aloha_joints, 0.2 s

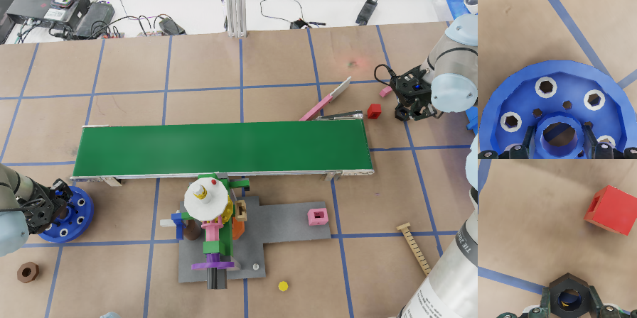R joints 69 -54 93 -130 -90 -131, 660 -481 15, 0 0 -100, 94 33 0, 38. L joints -56 -96 -137 -36 90 -199, 388 474 33, -1 0 -100, -81 59 0, 49. Camera 179 -22 807, 41 3 -91, -2 -100 -5
[-0.977, -1.683, -2.394, -0.628, 1.571, -3.471, 0.56, 1.209, -0.941, 1.616, -2.268, -1.567, -2.279, 0.43]

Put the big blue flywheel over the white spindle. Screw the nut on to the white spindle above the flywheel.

[-0.995, -1.471, -2.365, -0.860, 1.557, -3.375, 0.10, 1.209, -0.941, 1.616, -2.268, -1.567, -2.279, 0.00]
